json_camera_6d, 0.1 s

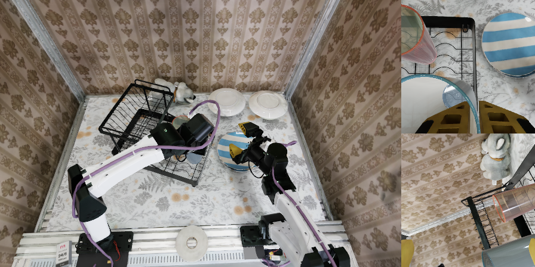R 135 11 819, -57 -61 55, -22 76 61, 97. L -8 32 800, 23 0 97, 95 21 -23, 7. Camera 924, 1 -56 -83
{"right": {"position": [0.135, 0.011, 0.819], "rotation": [0.793, -0.228, 0.566, -0.221, 0.757, 0.615], "gripper": 0.097}, "left": {"position": [-0.008, 0.032, 0.800], "rotation": [0.199, -0.979, -0.050, 0.952, 0.206, -0.229], "gripper": 0.007}}

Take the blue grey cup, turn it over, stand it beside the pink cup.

{"right": {"position": [0.142, 0.014, 0.831], "rotation": [0.809, -0.186, 0.558, -0.218, 0.787, 0.578], "gripper": 0.097}, "left": {"position": [-0.032, 0.018, 0.805], "rotation": [0.289, -0.957, -0.007, 0.946, 0.287, -0.150], "gripper": 0.000}}
